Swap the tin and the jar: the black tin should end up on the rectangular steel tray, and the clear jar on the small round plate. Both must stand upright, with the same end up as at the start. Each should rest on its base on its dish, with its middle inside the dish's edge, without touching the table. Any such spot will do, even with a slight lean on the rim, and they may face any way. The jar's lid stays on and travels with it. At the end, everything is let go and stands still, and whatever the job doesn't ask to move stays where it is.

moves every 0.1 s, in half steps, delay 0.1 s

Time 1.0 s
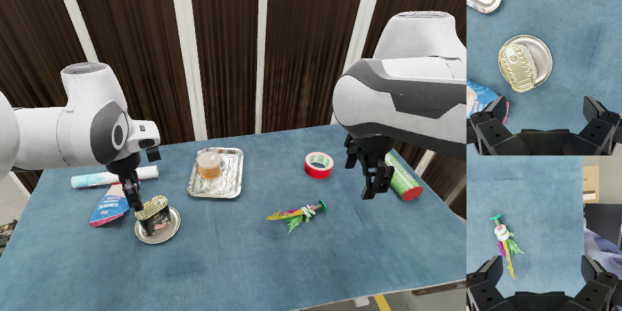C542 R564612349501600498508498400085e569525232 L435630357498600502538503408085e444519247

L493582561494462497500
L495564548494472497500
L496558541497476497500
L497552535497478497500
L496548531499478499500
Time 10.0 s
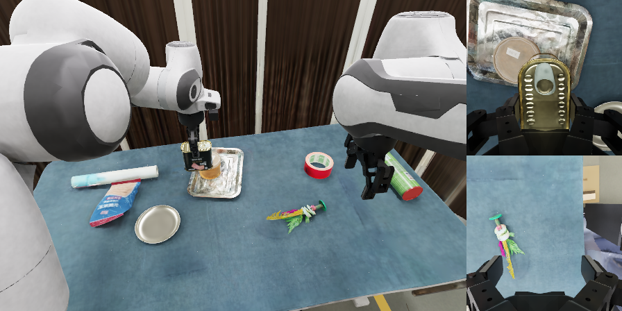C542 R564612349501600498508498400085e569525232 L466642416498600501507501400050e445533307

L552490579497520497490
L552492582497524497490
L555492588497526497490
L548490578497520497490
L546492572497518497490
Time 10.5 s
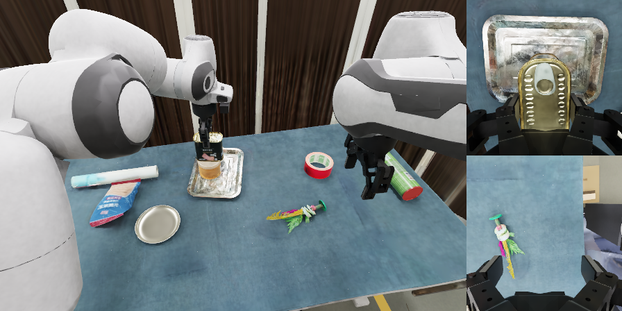C542 R564612349501600498508498400085e569525232 L474643428499600501492501400050e447542317

L539494564497516497490
L534492558497514497490
L530490551497512497490
L527488545500510497490
L523486538500508497490
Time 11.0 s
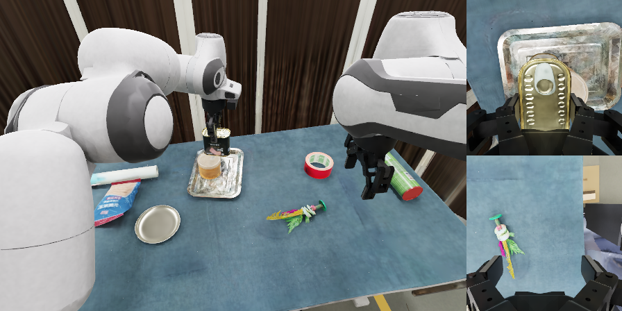C542 R564612349501600498508498400085e569525232 L480645437498600501483500401050e450551325

L521484532499508496490
L518482529499508496490
L517482528499508496490
L517482528499506496490
L516482523
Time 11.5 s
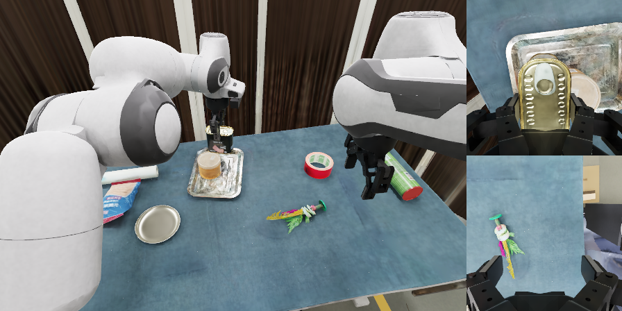C542 R564612349501600498508498400085e569525232 L482646441498600501478501402050e452556328

L513480518
L511480515
L508480512
L507480510
L505480509
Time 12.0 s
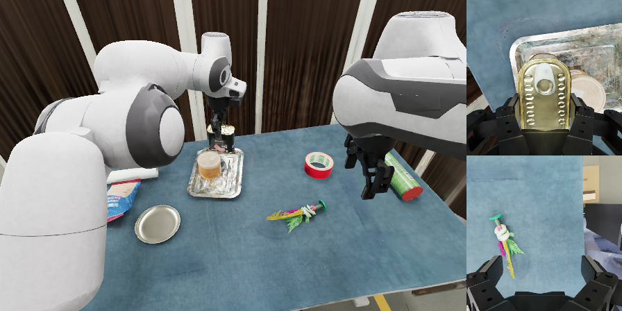C542 R564612349501600498508498400085e569525232 L484646443498600501478501403050e452558329

L505480509
L503486506
L498494504
hold
L499504499
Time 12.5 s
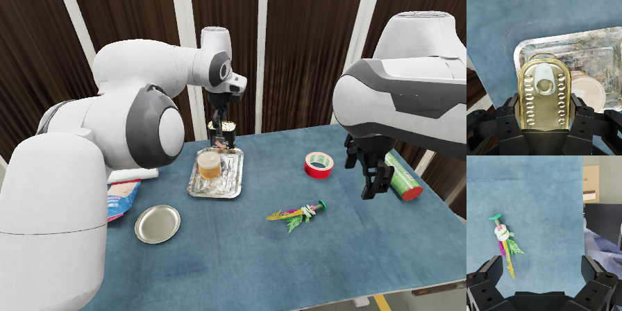C542 R564612349501600498508498400085e569525232 L484643444500600501477501403050e452559330

L500504497
hold
L503498497
hold
hold
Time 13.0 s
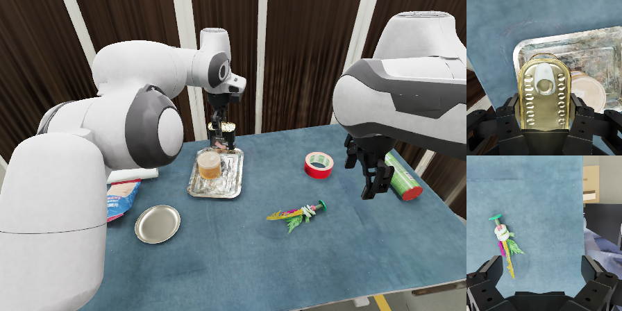C542 R564612349501600498508498400085e569525232 L484644444500600500477500403050e452560330

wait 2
L501500504
L502502511
L502528511
L502554511
L502576509
L504582510
L504576510
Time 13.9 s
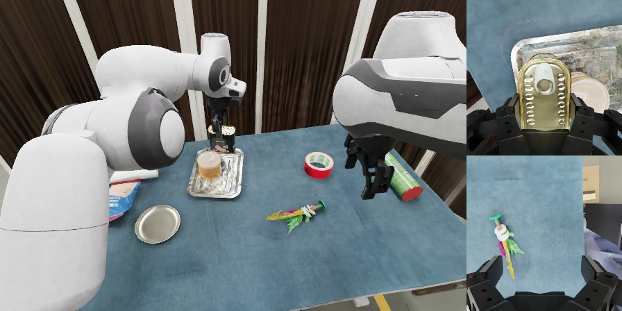C542 R564612349501600498508498400085e569525232 L484649444500600499477499403050e452562331

L502552509
L500538508
L500528508
L500524508
L498526507
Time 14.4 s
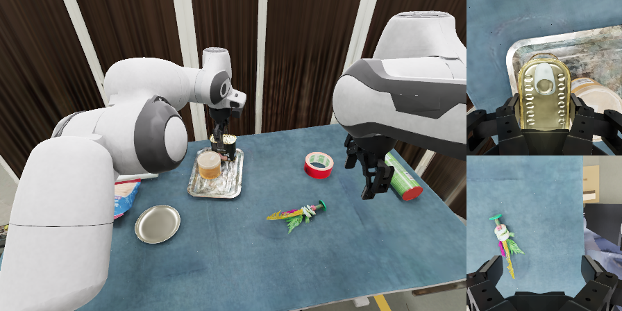C542 R564612349501600498508498400085e569525232 L485659444501600499477499403050e452566333

L498528507
L498530507
L497530506
L497526506
L497520506
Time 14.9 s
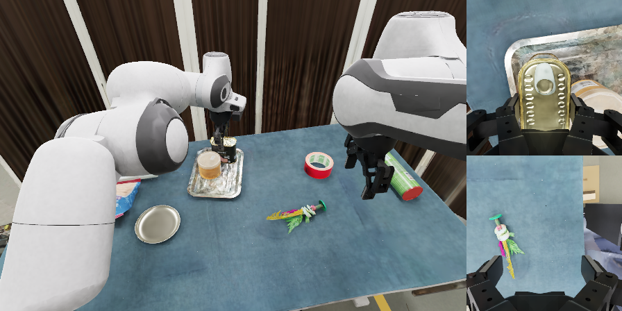C542 R564612349501600498508498400085e569525232 L485662445501600499477499403050e452567334

L497514506
L497510506
L497508506
L498506504
L500506500
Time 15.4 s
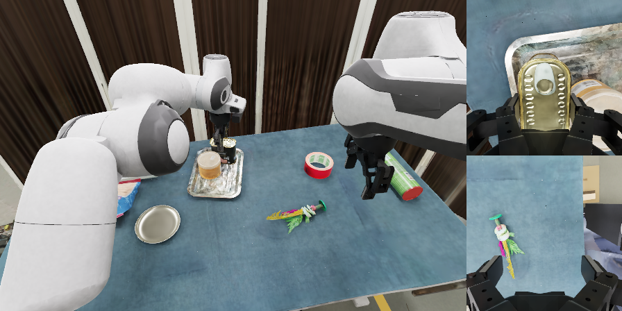C542 R564612349501600498508498400085e569525232 L484663445500600500477500403050e452568334

L501504499
L501504499
L501504499
L500504497
L500504497
L500504497
L502504496
L502504496
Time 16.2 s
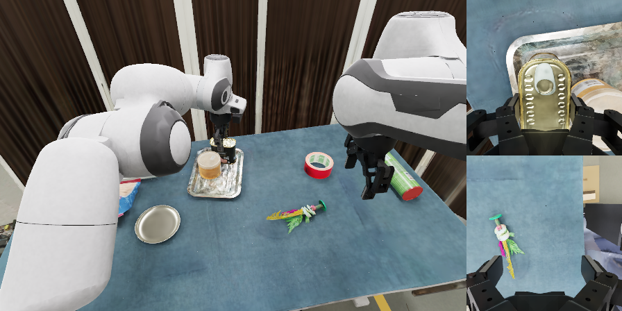C542 R564612349501600498508498400085e569525232 L484663446500600501477501403050e453568334

L502504496
L502504496500500500535
L502504496500500500535
L502504496499500501535
L500502494497500500526
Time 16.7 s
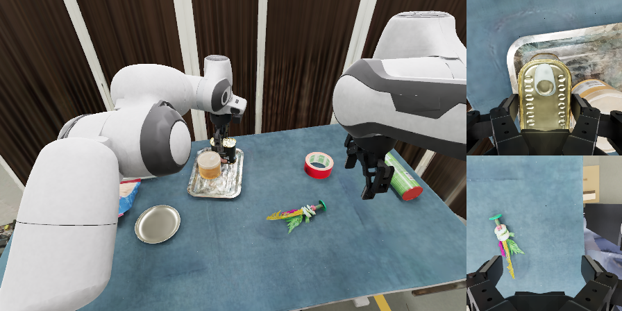C542 R564612349501600498508498400085e569525232 L485664446500600501477501403065e453568334

L499494499497500500513
L497492500
L497492500
L497492500
L499492501
L499492501
L500494500
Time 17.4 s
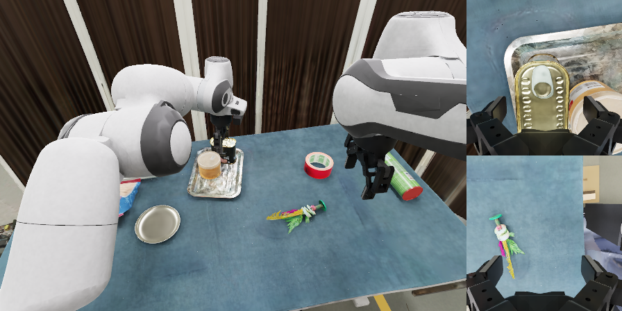C542 R564612349501600498508498400085e569525232 L485664445499600501477500403085e453568334

hold
L497462497
L496428496500496500500
L471430477500490500500
L450446459500482500500
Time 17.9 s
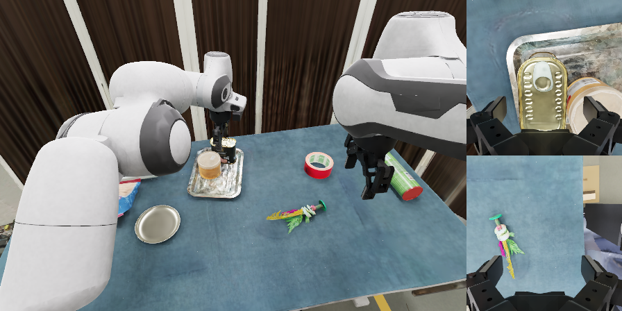C542 R564612349501600498508498400085e569525232 L484659445499600500478500402085e453566333

L440474449499480499500
L428502433499478499500
L430516431501478499500
L436520431501480499500
L455514444501486499500
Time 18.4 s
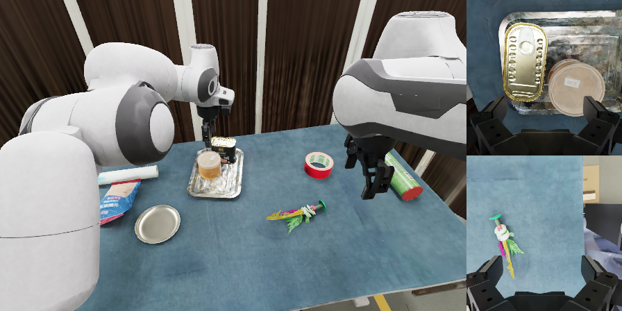C542 R564612349501600498508498400085e569525232 L473654440499600499490499401085e448556328

L466510450501488499500
L472506457503490500500
L477506462504490499500
L478506466504490499500
L480506469504492499500
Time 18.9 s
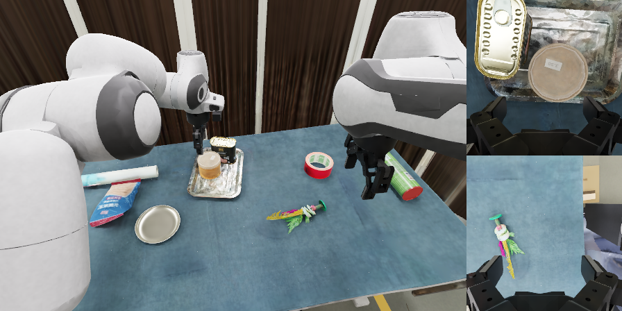C542 R564612349501600498508498400085e569525232 L466656433499600499497498400085e445550324

L480506472504492499500
L483506475504494499500
L486506475504494499500
L486504475504494499500
L490504480504494499500
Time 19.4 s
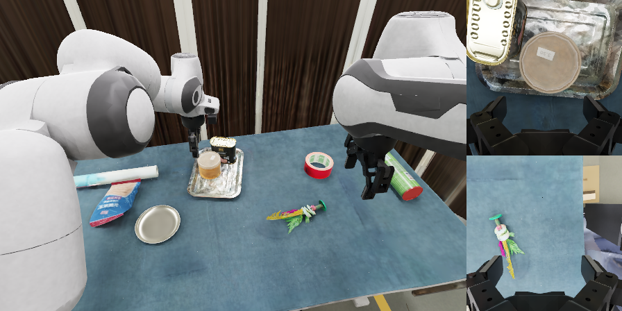C542 R564612349501600498508498400085e569525232 L462656430499600499501499400085e444547322

L495504483
L499502487
L501504489
L502504490
L502504490
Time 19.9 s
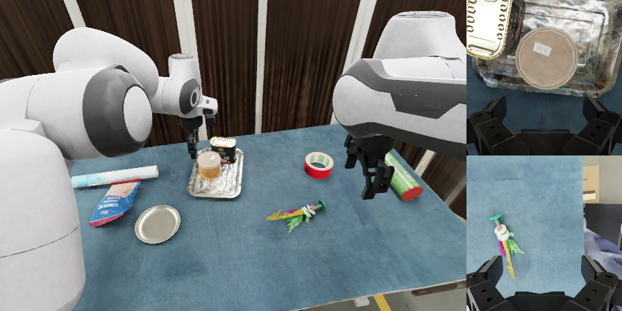C542 R564612349501600498508498400085e569525232 L461656429499600499503499400085e444546321

L500502492
L499500493
L499498496
hold
hold
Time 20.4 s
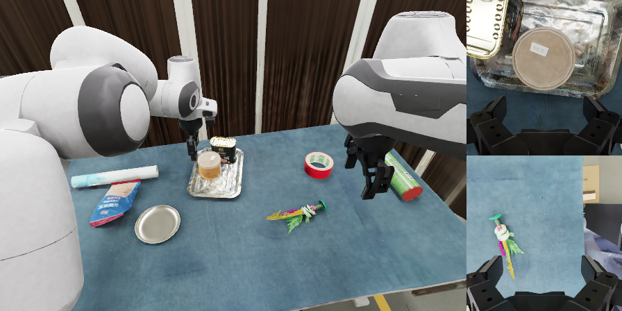C542 R564612349501600498508498400085e569525232 L461657427499600501503501400085e444545320

hold
L503502503
L503502503
L503502503
L503502503
L503502503
L503502503
L503520503
L504536504
L507552505
L508564506
L507554505
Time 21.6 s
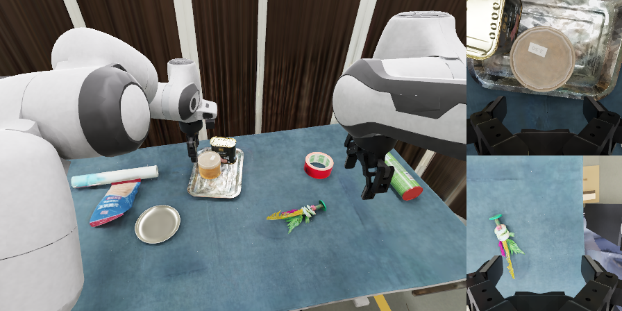C542 R564612349501600498508498400085e569525232 L461659427500600501503501400085e444545321

L510550508
L512542508
L514538509
L511528509
L511526509
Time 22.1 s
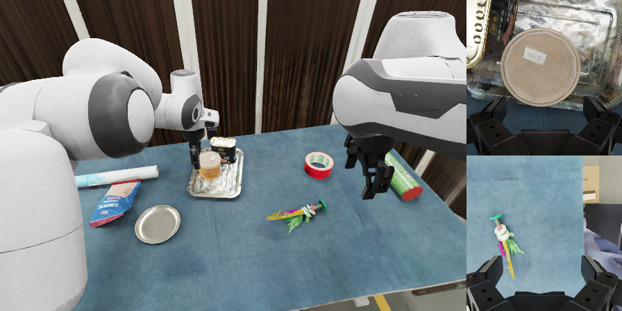C542 R564612349501600498508498400085e569525232 L463667427501600500504500400085e444548323

L512522511
L512522511
L514524512
L514526512
L511526512
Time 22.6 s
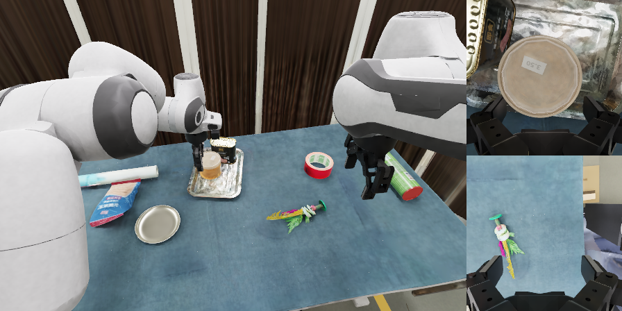C542 R564612349501600498508498400085e569525232 L466669427501600500504500400085e445549324

L508522512
L504518513
L501514513
L499512514
L499510514
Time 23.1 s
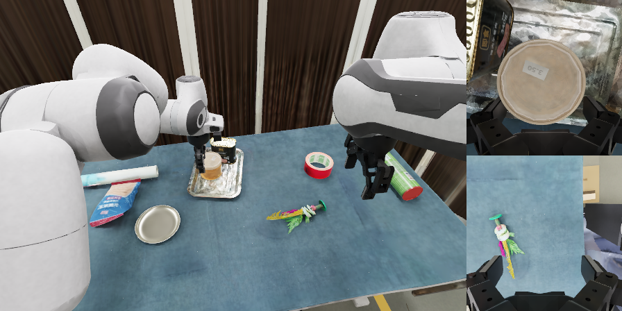C542 R564612349501600498508498400085e569525232 L467671426501600500504500400085e445550325

L498508513
L495504510
L495500507
L494498503
L496496498
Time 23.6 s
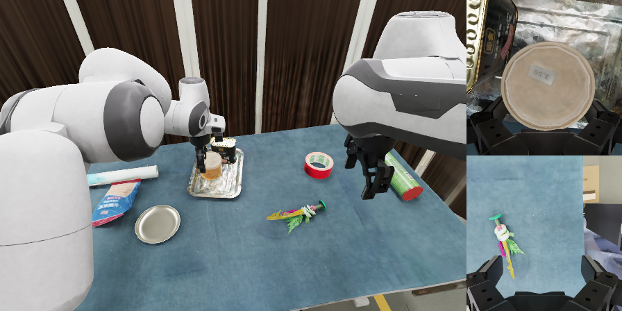C542 R564612349501600498508498400085e569525232 L467672428500600501503501400085e446552326

L497496497
L499496496
L499498496
L499498496
L499498496
L499498496
L499498496
L499496496
L500496497
L500496497
L500496497499500499460
L500496497499500499460
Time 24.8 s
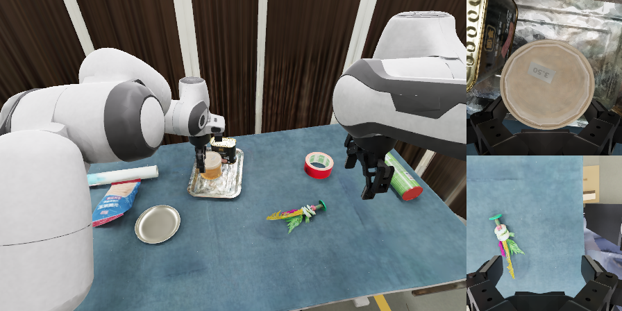C542 R564612349501600498508498400085e569525232 L467672428499600501503501400084e446552326

L501496499499500499460
L501498499500500500460
L500498500500500500460
L500498500500500500460
hold
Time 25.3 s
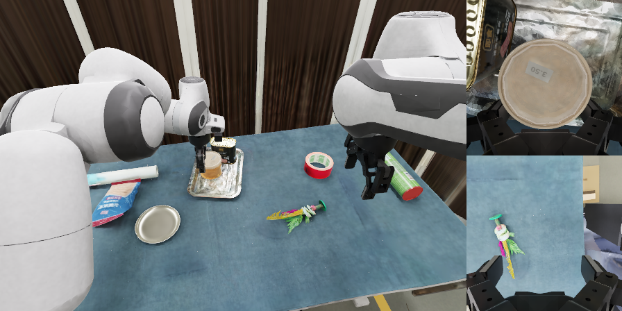C542 R564612349501600498508498400085e569525232 L466672428499600500503500400074e446552326

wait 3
L500450497
L499404493
L485370471
L473354449
L461390424
L454434401
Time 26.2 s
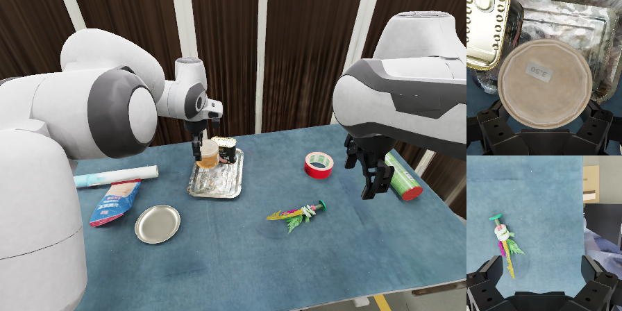C542 R564612349501600498508498400085e569525232 L464655427497600501504501400074e445545320

L451474388499502493490
L467500409498502491490
L469508415500502492490
L469508418502504490490
L465506413503504492490
